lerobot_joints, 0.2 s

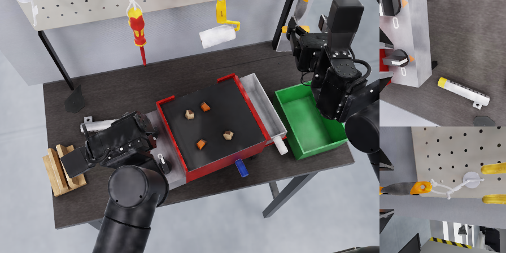R joints -4 -23 4 -114 -37 42 -32, 567 -312 306, 92 -21 -34, -22 -98 1, 55. L joints -11 2 -31 -97 105 -42 77, 471 60 167, 37 -20 -91, 92 23 32, 31. Camera 142 44 953, 38 -10 -92, -25 -97 0
{"right_j1.pos": -3.8, "right_j2.pos": -22.9, "right_j3.pos": 3.6, "right_j4.pos": -114.1, "right_j5.pos": -37.0, "right_j6.pos": 41.7, "right_j7.pos": -32.5, "right_grip.pos": 52, "left_j1.pos": -11.4, "left_j2.pos": 2.0, "left_j3.pos": -30.9, "left_j4.pos": -96.9, "left_j5.pos": 104.7, "left_j6.pos": -42.2, "left_j7.pos": 77.0, "left_grip.pos": 29}

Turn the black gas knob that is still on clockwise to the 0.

{"right_j1.pos": -9.7, "right_j2.pos": -21.7, "right_j3.pos": 5.7, "right_j4.pos": -105.2, "right_j5.pos": -34.8, "right_j6.pos": 39.0, "right_j7.pos": -30.5, "right_grip.pos": 51, "left_j1.pos": -12.9, "left_j2.pos": 2.4, "left_j3.pos": -32.4, "left_j4.pos": -93.7, "left_j5.pos": 108.5, "left_j6.pos": -43.1, "left_j7.pos": 73.6, "left_grip.pos": 28}
